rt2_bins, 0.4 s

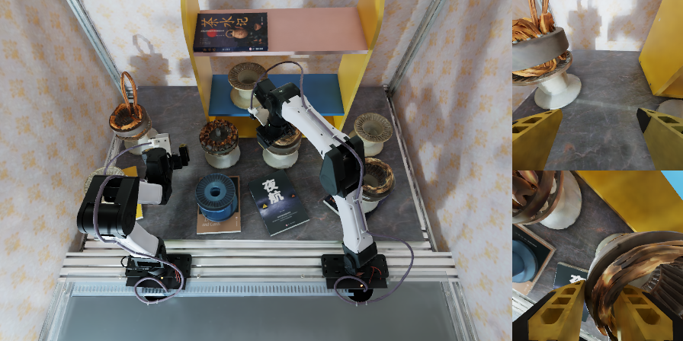R 384 -47 139, 10 13 -99, 65 -76 -3, 31. L 388 316 88, 91 15 -38, 16 -99 -1, 93. Camera -177 -13 949, 48 1 -87, 0 -100 -1

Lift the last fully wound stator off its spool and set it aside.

0 128 129 126 129 129 128 255 128 128 128 128 128 128 0
